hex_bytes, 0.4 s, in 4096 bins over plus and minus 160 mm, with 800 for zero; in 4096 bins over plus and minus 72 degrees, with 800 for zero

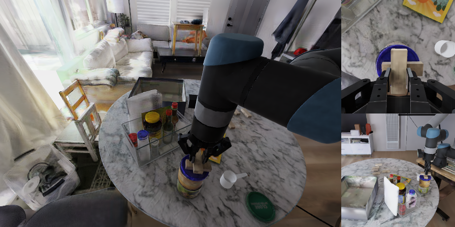R 98 336 226, 0 100 1, 100 0 -6, 22. Camera 516, 4 63 78, 100 -6 0

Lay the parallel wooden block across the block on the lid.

7FF80080B800800800F2A
